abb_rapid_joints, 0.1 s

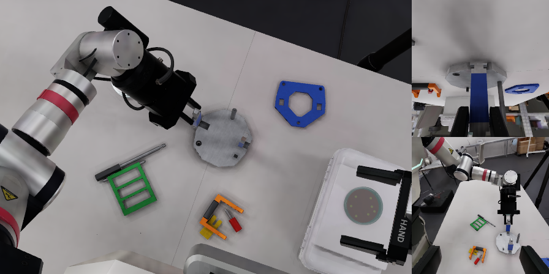R joints -11 -50 -16 -116 58 -88 29, 242 -175 396, -7 94 -33, 99 2 -14, 88. L joints -41 26 -14 -57 73 76 8, 348 115 87, -9 -65 -76, 99 -13 -1, 22. Camera 165 19 1067, 15 5 -99, 33 -94 0
T_ROB_R: MoveAbsJ [-10.8,-50.0,-16.3,-115.6,57.8,-87.8,28.8], vmax, fine, tool0;
T_ROB_R: g_MoveTo 88.0;
T_ROB_L: MoveAbsJ [-41.1,26.3,-14.1,-56.9,73.2,76.3,8.3], vmax, fine, tool0;
T_ROB_L: g_MoveTo 21.7;

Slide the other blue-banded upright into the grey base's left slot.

T_ROB_L: MoveAbsJ [-41.1,26.0,-14.2,-57.2,72.9,76.1,7.9], vmax, fine, tool0;
T_ROB_L: g_MoveTo 0.0;
